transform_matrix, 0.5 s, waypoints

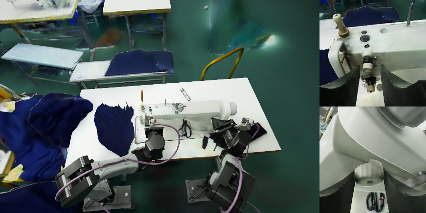R 299 -323 145, 99 3 -13, -8 -63 -77, 44. L 293 9 211, 100 1 -6, 0 -99 -11, 31. Camera -97 -8 949, 54 -3 -84, -8 -100 -2
right matrix: 0.112 -0.083 0.990 0.299 -0.776 -0.630 0.035 -0.323 0.621 -0.772 -0.135 0.145; gripper: 0.044
left matrix: 0.060 0.003 0.998 0.293 -0.105 -0.994 0.009 0.009 0.993 -0.106 -0.059 0.211; gripper: 0.031

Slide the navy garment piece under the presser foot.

right matrix: 0.114 -0.111 0.987 0.274 -0.878 -0.476 0.048 -0.316 0.464 -0.873 -0.152 0.143; gripper: 0.062
left matrix: 0.168 -0.017 0.986 0.257 -0.084 -0.996 -0.003 0.051 0.982 -0.082 -0.169 0.206; gripper: 0.032
